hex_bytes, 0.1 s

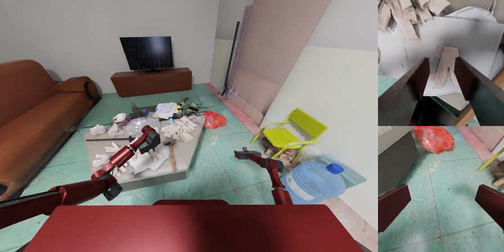R 433 769 537, 1 67 74, 100 -1 0, 91. L -321 723 518, -18 97 14, 72 3 69, 35. Base. Camera 809, -1 66 75, 100 1 0

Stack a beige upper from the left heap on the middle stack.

8008008008008008000188F86F584A8377987D0A08800800800
